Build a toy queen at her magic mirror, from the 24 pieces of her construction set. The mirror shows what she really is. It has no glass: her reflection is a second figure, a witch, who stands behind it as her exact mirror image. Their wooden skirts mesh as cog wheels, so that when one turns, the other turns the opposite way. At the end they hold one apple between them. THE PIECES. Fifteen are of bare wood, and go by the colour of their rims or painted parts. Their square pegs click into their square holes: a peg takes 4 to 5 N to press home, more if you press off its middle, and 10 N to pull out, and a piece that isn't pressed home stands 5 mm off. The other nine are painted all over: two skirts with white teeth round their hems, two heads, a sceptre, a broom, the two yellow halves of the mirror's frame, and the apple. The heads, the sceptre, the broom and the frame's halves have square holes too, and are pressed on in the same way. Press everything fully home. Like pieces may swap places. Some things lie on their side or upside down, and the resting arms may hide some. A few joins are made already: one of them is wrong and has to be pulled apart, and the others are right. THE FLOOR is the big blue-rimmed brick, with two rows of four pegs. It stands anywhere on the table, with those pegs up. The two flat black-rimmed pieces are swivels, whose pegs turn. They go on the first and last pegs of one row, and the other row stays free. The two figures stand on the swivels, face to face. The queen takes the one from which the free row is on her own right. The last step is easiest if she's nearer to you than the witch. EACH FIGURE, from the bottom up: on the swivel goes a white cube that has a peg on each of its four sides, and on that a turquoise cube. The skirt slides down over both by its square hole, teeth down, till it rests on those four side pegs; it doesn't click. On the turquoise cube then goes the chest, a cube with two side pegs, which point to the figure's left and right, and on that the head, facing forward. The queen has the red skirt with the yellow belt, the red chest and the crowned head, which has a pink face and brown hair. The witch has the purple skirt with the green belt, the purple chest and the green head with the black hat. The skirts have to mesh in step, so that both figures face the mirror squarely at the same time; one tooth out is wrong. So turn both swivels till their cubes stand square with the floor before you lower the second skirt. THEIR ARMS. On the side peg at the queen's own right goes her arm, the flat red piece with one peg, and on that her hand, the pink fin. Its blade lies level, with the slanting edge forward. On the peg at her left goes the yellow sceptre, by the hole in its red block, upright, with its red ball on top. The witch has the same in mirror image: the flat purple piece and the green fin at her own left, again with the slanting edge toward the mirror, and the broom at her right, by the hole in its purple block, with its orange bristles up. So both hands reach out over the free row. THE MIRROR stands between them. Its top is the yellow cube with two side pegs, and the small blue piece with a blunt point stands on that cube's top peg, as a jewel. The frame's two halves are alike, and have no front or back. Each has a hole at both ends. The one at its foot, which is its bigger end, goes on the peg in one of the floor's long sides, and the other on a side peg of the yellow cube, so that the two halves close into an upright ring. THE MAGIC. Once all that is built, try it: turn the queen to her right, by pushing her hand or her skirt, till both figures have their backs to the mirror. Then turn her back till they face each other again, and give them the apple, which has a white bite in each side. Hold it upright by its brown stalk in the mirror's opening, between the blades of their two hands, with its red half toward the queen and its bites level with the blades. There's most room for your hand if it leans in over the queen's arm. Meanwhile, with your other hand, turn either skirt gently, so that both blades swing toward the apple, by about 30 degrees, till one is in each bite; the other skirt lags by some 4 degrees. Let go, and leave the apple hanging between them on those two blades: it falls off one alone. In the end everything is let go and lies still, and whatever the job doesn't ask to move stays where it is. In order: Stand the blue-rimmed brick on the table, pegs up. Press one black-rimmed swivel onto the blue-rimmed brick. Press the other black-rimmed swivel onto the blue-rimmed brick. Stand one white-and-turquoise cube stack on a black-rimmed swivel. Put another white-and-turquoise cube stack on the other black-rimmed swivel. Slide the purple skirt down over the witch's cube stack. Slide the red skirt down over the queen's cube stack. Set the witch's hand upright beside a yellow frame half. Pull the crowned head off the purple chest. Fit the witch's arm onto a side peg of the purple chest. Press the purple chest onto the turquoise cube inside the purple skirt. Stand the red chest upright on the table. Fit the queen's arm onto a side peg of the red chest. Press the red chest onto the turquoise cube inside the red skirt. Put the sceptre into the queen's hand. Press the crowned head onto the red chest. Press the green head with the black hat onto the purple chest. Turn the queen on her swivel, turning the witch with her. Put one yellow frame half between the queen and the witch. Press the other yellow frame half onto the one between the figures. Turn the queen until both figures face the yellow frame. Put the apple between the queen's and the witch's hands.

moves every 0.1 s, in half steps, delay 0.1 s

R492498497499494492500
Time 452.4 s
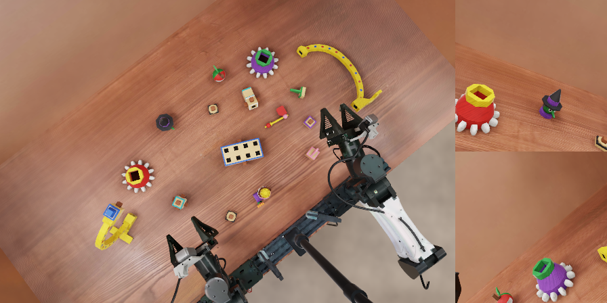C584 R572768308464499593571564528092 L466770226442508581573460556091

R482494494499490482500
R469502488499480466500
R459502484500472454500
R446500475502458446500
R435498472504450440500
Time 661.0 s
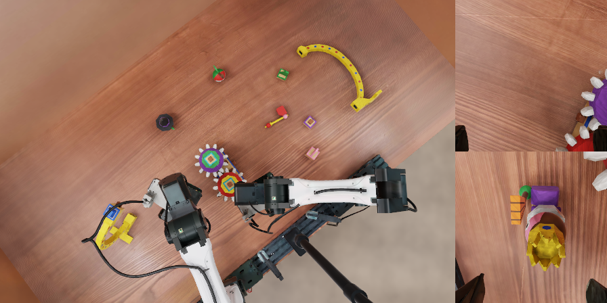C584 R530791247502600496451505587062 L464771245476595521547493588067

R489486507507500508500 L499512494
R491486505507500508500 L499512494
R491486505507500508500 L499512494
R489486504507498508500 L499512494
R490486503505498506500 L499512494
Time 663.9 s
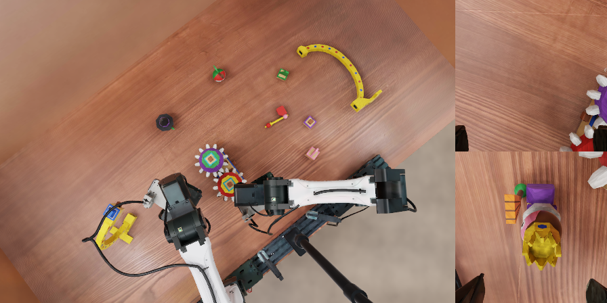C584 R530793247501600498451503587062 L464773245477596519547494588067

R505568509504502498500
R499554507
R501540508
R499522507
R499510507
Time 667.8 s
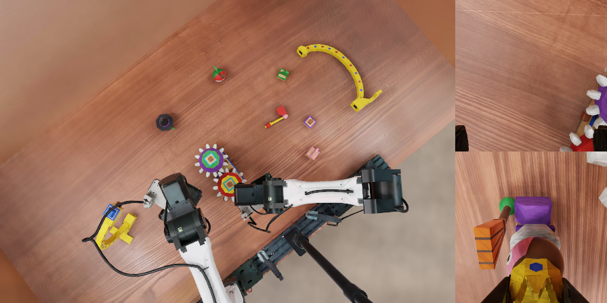C584 R529803248499600499451500587029 L464773245477596519547494588067

R498500499500500500473
R500500500500500500473
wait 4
R489474501499500507490 L507492501504510505500
R477446500499502514490 L514482501507520513500
R484430505496510518490 L523476503511536521500
R487422510494518521490 L529466508514550531500
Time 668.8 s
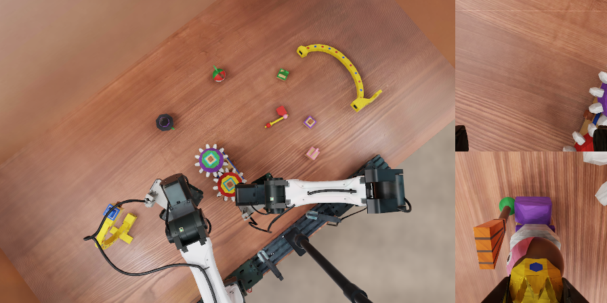C584 R529799248496600499452499587029 L466773245476595522554494584067

R512432520490534520490 L537464508513562538500
R533444526484546521490 L539468508508570545500
R545450530478558526490 L541468506508574549500
R552456531471566528490 L539468508508574555500
R544452529467570533490 L539468508509572557489
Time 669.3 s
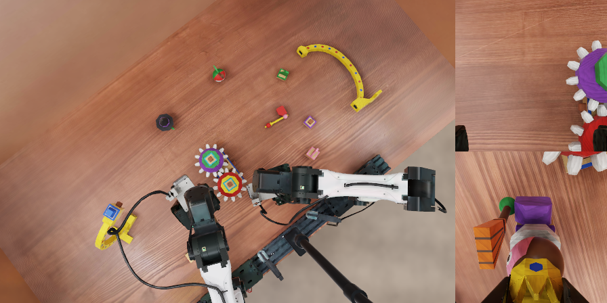C584 R536787256478597497480498598029 L474769248468584544585505552067

R535450527465570539490 L541468506508570562489
R521450519462570542490 L541468506506568563494
R512452514461568543490 L544468506508566565500
R495454509457566542490 L544468509510564569500
R484456508454564543490 L545470507510560571500
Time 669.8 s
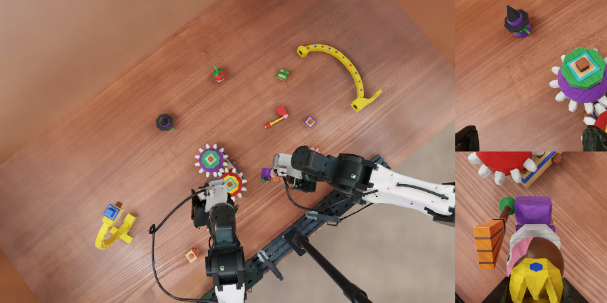C584 R541776263446584500525516595029 L484764252465565568592536512056

R475456506448560544490 L545470507511556574500
R476456504444558545490 L545470507512554575500
R476456504439554546490 L546468506515550578500
R475454506436550546490 L548468507516546581500
R474454508432544548490 L551468506517540582500
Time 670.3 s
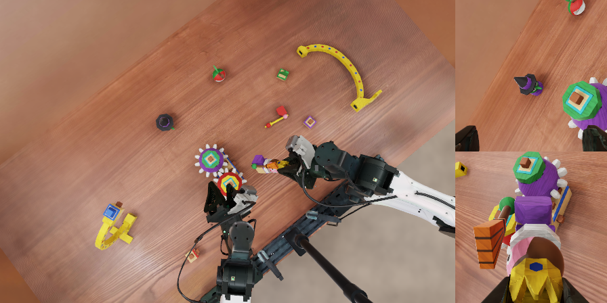C584 R534765266419559507545553572029 L495758255471539587566574490056

R474456508431540550490 L551470506521536584500
R475456506428532550490 L548478510519532583500
R475456506425528551490 L549488512516526583500
R473460509421520550490 L542490518512520573500
R470466512419514549490 L536496518509514563500
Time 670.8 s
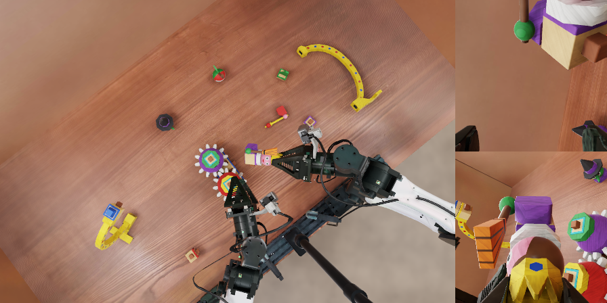C584 R528751270403522512525589537029 L507753259480510597521597494056

R476484512425506538490 L519486518510508543500
R478498508431500530490 L509482517508504529500
R484516505446498521490 L504484511505502516500
R486524502459496514490 L504486505504502508500
R492530501472496504490 L503486500
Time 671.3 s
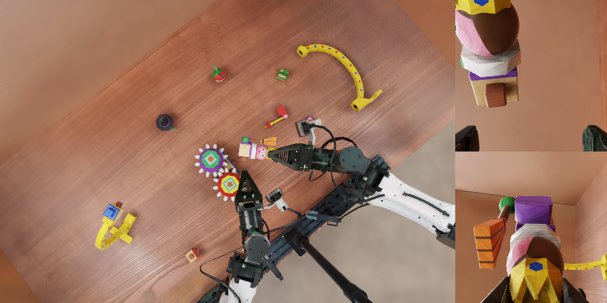C584 R525747273401499512500600503029 L509753263482504598501600496056

R493528499483496499490 L504488498
R496518499491496498490 L504490498
R496510499 L504494498
R496504499 L501494498
R497502498 L501492498
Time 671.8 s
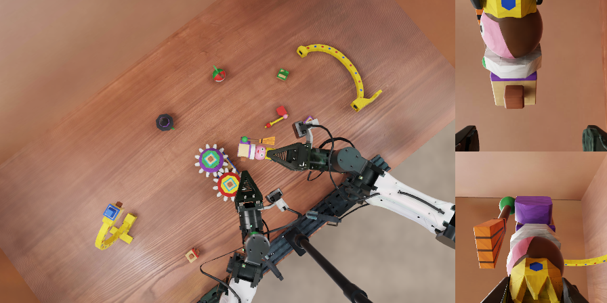C584 R524749273401500512499600497029 L509752263482503598501600497056

R496502499 L504492498
R496502499 L504492498
R496502499 L504490498
R496502499 L503490500
R496502499 L503490500
L503490500
L504490498
R500496500 L504490498
R500494500 L503490500
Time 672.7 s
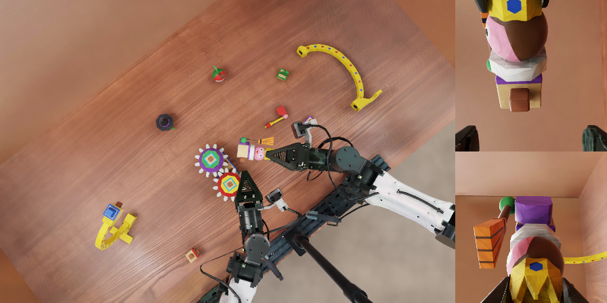C584 R524750272401501510500600496029 L509752263482503598501600497056

R500492500 L503490500
R500492500 L504490498
R500492500 L504490498
R500492500 L503490500
R500492500 L503490500
R500492500 L503490500
R500492500 L504490498
R500492500 L504490498
R500492500 L504490498
R500492500 L503490500
R500492500 L503490500
R499492502 L503492500
R499492502 L503492500
R500492500 L501492498
R500492500 L503492500
R500492500 L501492498
R499492502 L502478520504502495500
R499492502 L502466542506502495500
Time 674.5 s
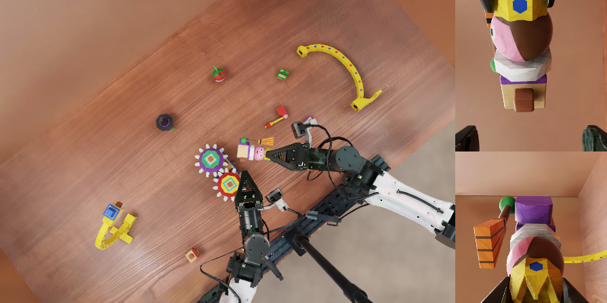C584 R524751272401501510501600496029 L509753263482503598500600497056

R500492500 L499460563508502493500
R500492500 L500448571513504490500
R500492500 L502454562512506491500
R499492502 L502462552511508493500
R499492502 L504462534511506493500
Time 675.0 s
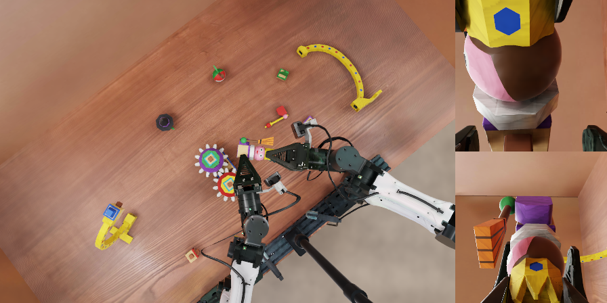C584 R524751272401501510501600496029 L508753274481504598501600496056

R500492500 L505460519511506493500
R500490500 L505472506509506495500
R500492500 L503484500506504495500
R499492502 L502486501505504494500
R499492502 L502488501504504495500
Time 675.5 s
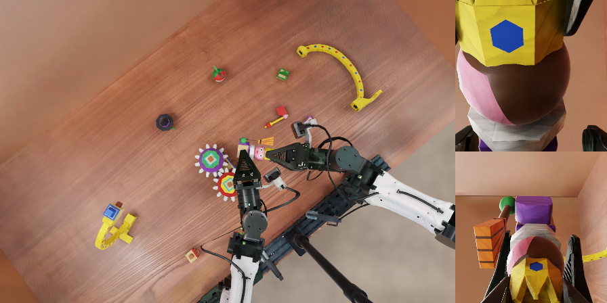C584 R524751272401501510501600496029 L508753276482504598501600496056

R500490500 L502488501504504495500
R500490500 L500488500504502495500
R500490500 L500488500504502495500
R499492502 L500488500504502495500
R499492502 L500488500504502495500
R499490502 L500488500504502495500
R500490500 L500488500504502495500
R500490500 L500488500504502495500
R500490500 L500488500
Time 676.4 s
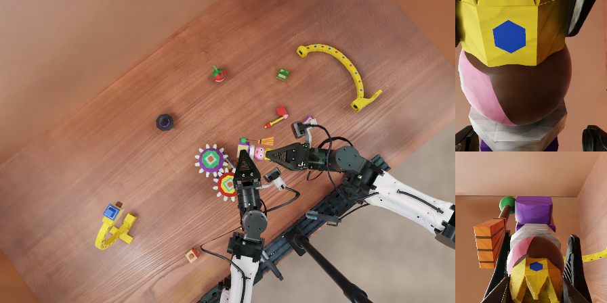C584 R524751272401502510501600496029 L508753276482504598502600497056

R499492502 L503488500
R499492502 L501488498
R500490500 L501488498
R500490500 L501490498
R500490500 L501488498
R499492502 L501490498
R499492502 L501490498
R500490500 L501488498
R500490500 L501488498
R499490502 L501488498
R499492502 L501490498
R500490500 L501488498
R500490500 L500490500
R500490500 L500492500
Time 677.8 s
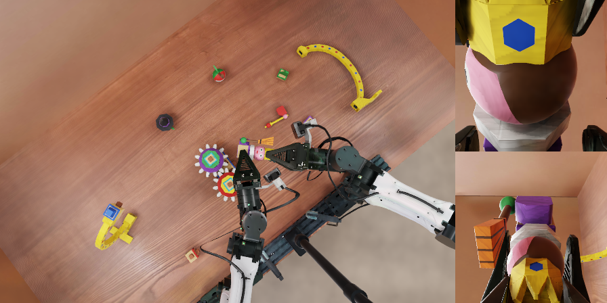C584 R524751272401502510501600496028 L508752276483503598503600497056

R499492502 L502492501
R499492502 L500492500503502500460
R499490502 L500492500503502500460
R500490500 L500492500503500500466
R500488500 L500496500500500500470
R499488502 L500496500500500500470
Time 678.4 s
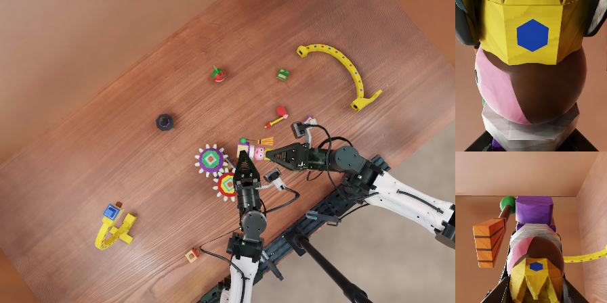C584 R524751272401502510502600495028 L508752276483503599503600498031

R499490502 L500494500501500498470
R500488500 L500494500
R500488500 L500494500
R500488500 L500494500
R499490502 L500494500
R499490502 L500494500
R500490500 L502494501
R500488500 L502494501
R499488502 L502494501
R499490502 L502494501
R500488500 L502494501
R500488500 L502494501
R499488502 L502494501
R499490502 L500494500
R500488500 L500494500
R500488500 L500496500
R499488502 L502496501
R499490502 L502496501
R500488500 L499496502
R500488500 L499496502
R499488502 L502496501
R499490502 L502496501
R500488500 L500496500
R500488500 L499496502
R499488502 L499496502
R499490502 L502496501
R502494501 L483498499500492500490
R504498501502500501490 L466502499500484500490
R504498501 L451502498499478502490
R506498502 L437502494499472502490
R505500504 L425502492499466502490
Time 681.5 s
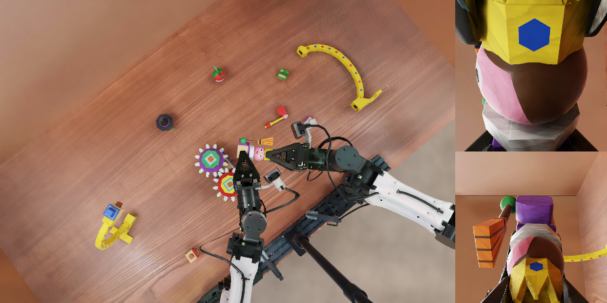C584 R524752272401503510502600495029 L508752276483504599504600497031

R506498502 L413500491500460503490
R508496503502502501490 L406498488500456503490
R508494503 L399500487500452503490
R508494503 L391500484500448503490
R508494503502502504490 L384498483500444503490
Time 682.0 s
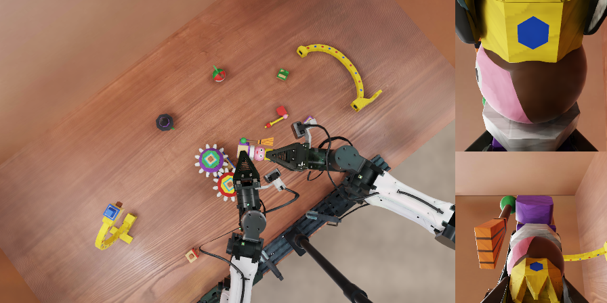C584 R524752272401503510503600494029 L508753276484504599504600496031

R509494505 L376498480500440503490
R510494503 L368498478500436503490
R510494503504504505490 L360498475500434503490
R510492503504504505490 L353500474500430503490
R510494503505504504490 L358500474500430503490
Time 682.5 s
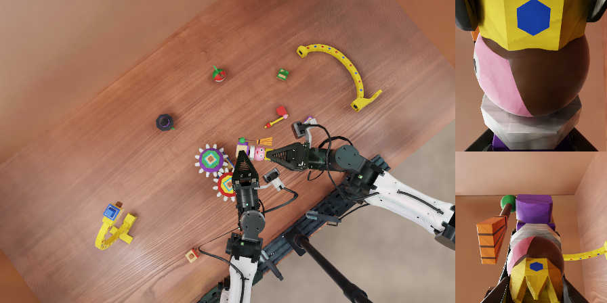C584 R525750272400502510501600495029 L498752275470504595504600497031

R505504504 L428500479500460503490
R502508504 L471500488500482503490
R502510504 L485502493499490502490
R500510503 L491502495499492502490
R500510503 L492502497500494503490
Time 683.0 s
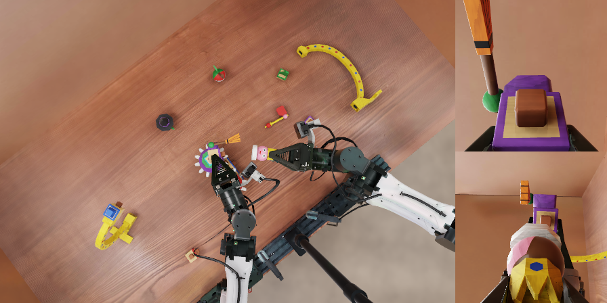C584 R526749272401499510499600496029 L489753273455504589504600498031

R500510503 L492500497
R502510501 L494500498
R502510501 L495502496
R502510501 L495502496
R502510501 L494502498
R502510501 L494502498
R500510503 L497502498
R500512503 L497502498
R500510503 L494502498
R502510501 L494502498
R502510501 L495502496
R502510501 L497502498
R500510500 L497502498
R500510500 L494502498
R500510500 L494502498
R500510500 L495502496
R500510500 L497502498
R500510500 L497502498
R500510500 L495502496
R500510500 L494502498
R500508500 L494502498
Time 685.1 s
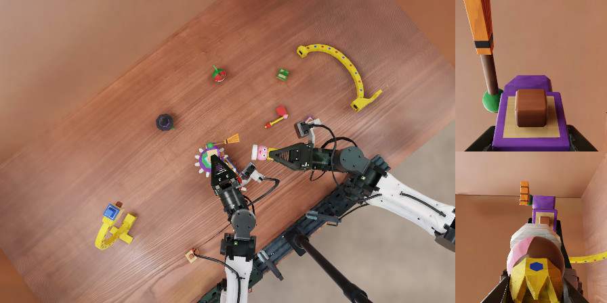C584 R526749272401500511499600497029 L489752272455504589504600498031

R500506500 L497502498
R500506500 L497502498
R502504501 L497502498
R502504501 L494502498
R501490498497500498490 L484520498500498490490
R502478494495500494490 L477540500502500478490
R501502496486504476490 L458570495505500458490
R499514502479508466490 L446602494504500442490
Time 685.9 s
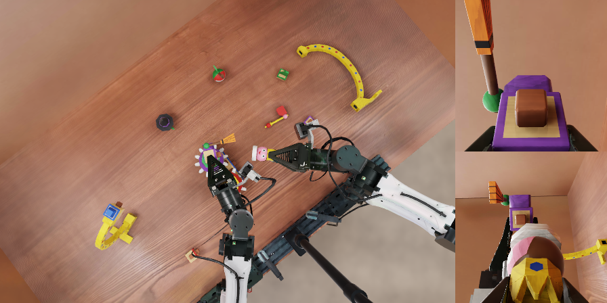C584 R526756272401513511512599489029 L484753272452504588513599503031

R501532498477510454490 L437634489504500427490
R503544500476510446490 L436640488509498416490
R502554501478510437490 L440640486513496409490
R502556504482510435490 L443640486514496404490
R499556504488508435490 L447636484516494401490
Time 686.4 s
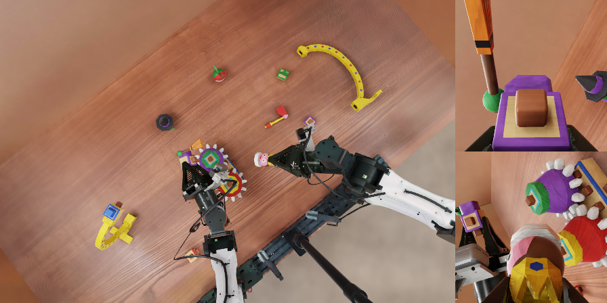C584 R530773269421561506556577468029 L467776269450520584557581514031

R499560504492508433490 L448634482516492401490
R498564506497506429490 L448616492522490403490
R499570507498504428490 L445598503527488407490
R495568509503502431490 L448594502526488411490
R495570509505500435490 L449588504527486417490
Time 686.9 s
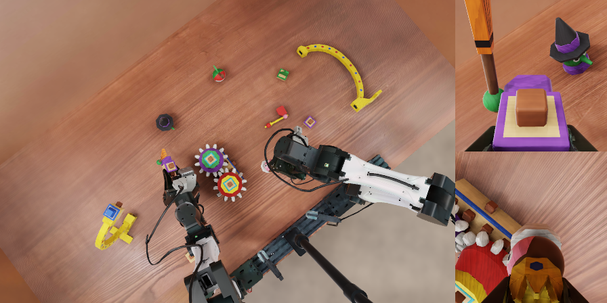C584 R534793267468595498589529464029 L452798267454536581588534534031

R493564509508500448490 L464586500521490430490
R491560511509500462490 L478586498516494444490
R502554507507502475490 L494570501511498463490
R514554501505504481490 L503560500506502476490
R512538501505504491490 L507542501503504487490
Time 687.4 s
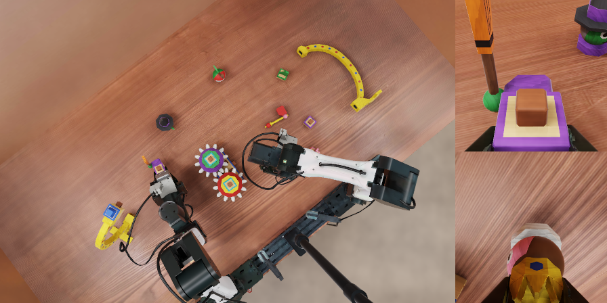C584 R535807268496600499594503467029 L446812266460541582590500544031

R511532499503504492490 L506532499501504493490
R507518501502504494490 L504520498
R503512500502504494490 L504516498
R500508500502504497490 L509522489495502496490
R497506500 L516530479491502495490
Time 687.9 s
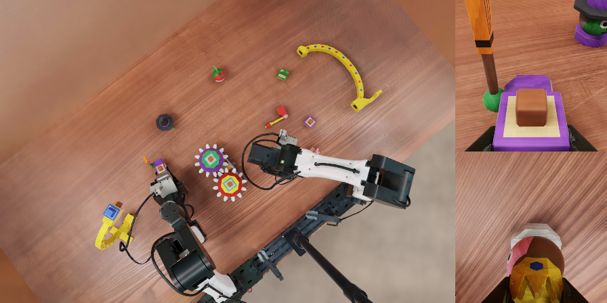C584 R536810268498600499594501467029 L446815266461541582590497544031

R497506500 L516530479491502495490
R497506500 L516530479491502495490
R497506500 L515528481492504497490
R497506500 L514526483492502497490
R497506500 L514526483492502497490
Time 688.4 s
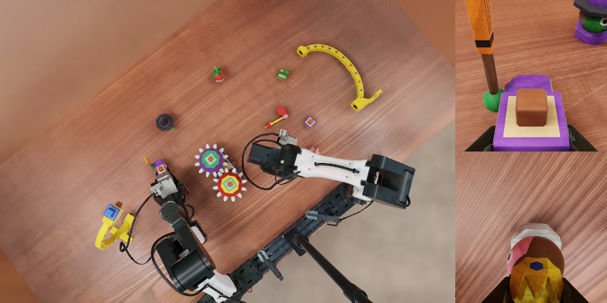C584 R536810268499600500594501466029 L446815266461542582590497544031

R497504500 L514526483492504497490
L514526483492502497490
L514526483492502497490
L514526483492504497490
L514526483492504497490
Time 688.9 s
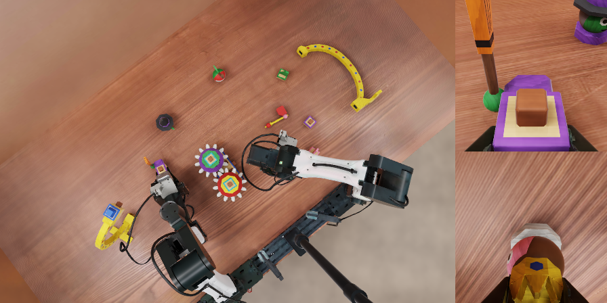C584 R536811267500600500594501465029 L446815266461542582590497544031

L514526483492504497490
L514526483492502497490
L514526483492502497490
L510522487494502498490
L507516491
L507516491494502498490
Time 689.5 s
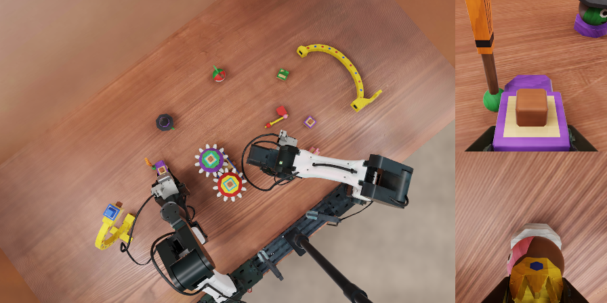C584 R536811267500600501594501465029 L447817265462543582590497544031

L507516491
L507516491
L507514491
L507514491
L507514491
L507514491
L507514491
L506514492
L505510494
L502508497
L502508497
L502506497
L502506497
R497498500502498501514 L502506497499502502514
R497498500502498501513 L502506497499502502513
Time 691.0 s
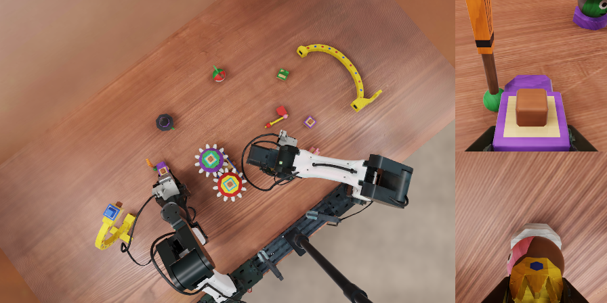C584 R536811267500600501594501465029 L448818264463545581590496543032

R497498500500500500511 L502506497500502500511
L500504497
R499496502 L500504497
R497494500 L501504498
R481462505501500511500 L502490491500500503500
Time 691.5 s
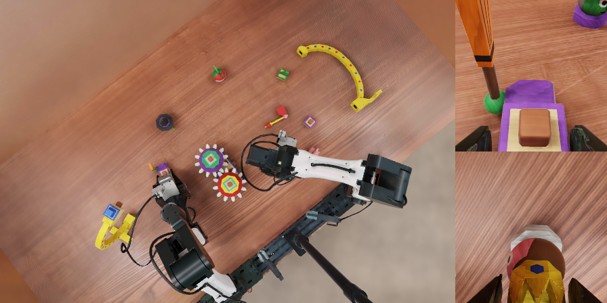C584 R536811268500600501594500465040 L448818264463544582590496543043

R464430510505500519500 L502474484502498504500
R472418516504496518500 L506466472
R490418523505494514500 L508456471502500504500
R506434541504480505500 L508460471496500502500
R513444558503470502500 L510464475491500498500
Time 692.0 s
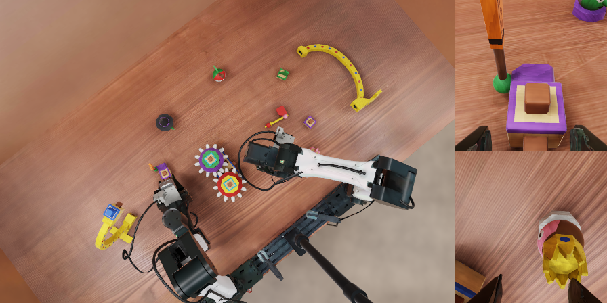C584 R532801270495600503594506468040 L450816258463549579590496544043

R515460585504452501500 L497446500490500500500
R515472598504436498500 L484432521489500501500
R519480609504424495500 L475426532488500503500
R521484610503414492500 L473422535486500505500
R523480614504410495500 L478432526479500501500
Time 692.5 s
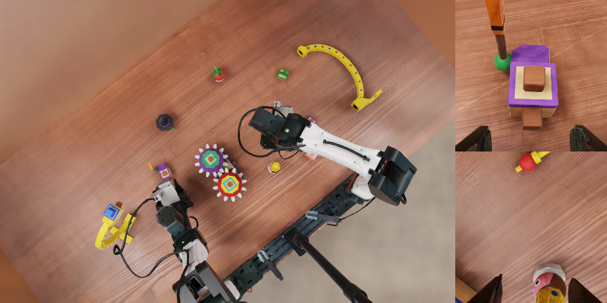C584 R535796292496600504600504497040 L451812255470566569589494545043

R522480616504406495500 L483436522476500499500
R522486618502404497500 L482444524471500498523
R521492623502402497500 L482456524468502498523
R521498626502398497500 L479464527474502500511
R523502627501396496500 L479472527479502504500
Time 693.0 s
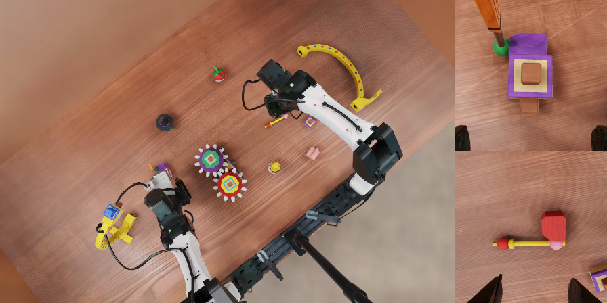C584 R539795319497600504588500547040 L452808255481585549589495545065

R523508624501398496500 L483488525486502505500
R523512624501400496500 L483494525492502507500
R521516603500412497500 L484492521497502508500
R519520583500424500500 L488490516498500509500
R515518549500444500500 L495494506498502506500
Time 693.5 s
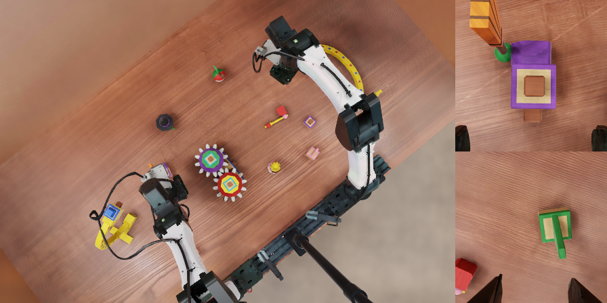C584 R544799344498600504552497585040 L451809256483589542589496545065

R509516527499460502500 L500502500496502505500
R504506511499476502500 L500502500496502505500
R504500505498486503500
R507502498496494502500
R512510491493496499500
